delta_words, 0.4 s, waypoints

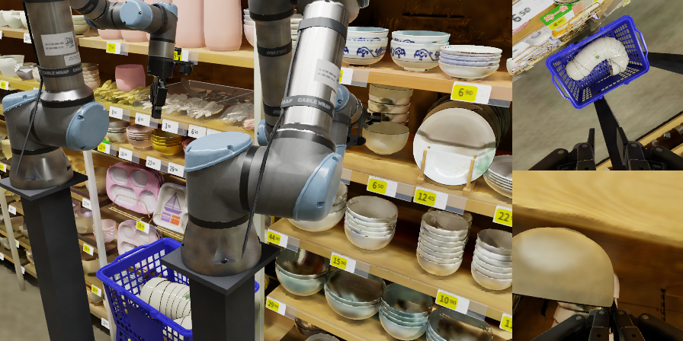R 324 393 1331, 47 45 76, -88 15 45, 4. L -303 375 1374, -12 97 -21, 39 -15 -91, 29. Camera 485, 0 38 93, 100 0 0

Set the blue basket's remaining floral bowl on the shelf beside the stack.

R right 1 down 5 away 1 tipaway 0 close 4 L right 0 close 1
